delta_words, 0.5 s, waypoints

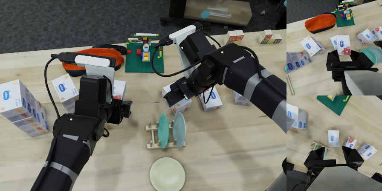R 135 646 372, -15 96 24, 84 0 54, 85. L -97 621 327, 11 76 64, 99 1 -17, 54. Camera 768, 0 87 49, 100 0 0

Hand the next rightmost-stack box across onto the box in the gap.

R right 13 up 84 near 53 tipaway 8 ccw 34 tipleft 11 close 1 L right 78 up 85 near 31 tipaway 2 cw 43 tipright 3 close 12
